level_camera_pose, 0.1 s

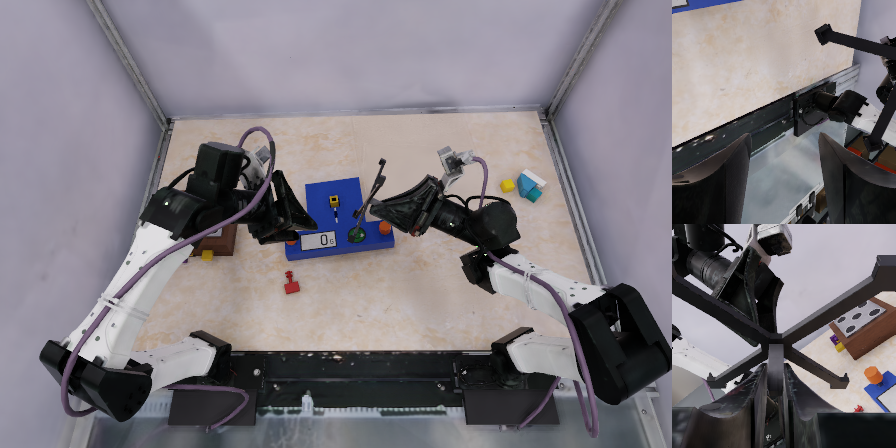R 51 657 405, -90 -28 32, 8 62 78, 10. L -93 679 377, 68 65 34, 70 -72 0, 50. Camera 967, -4 87 49, 100 4 0
R513664351410472532508562578010 L477670344568565534570428500050

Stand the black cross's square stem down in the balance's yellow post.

R513664351410472532508562578000 L485660346587547517549414484050
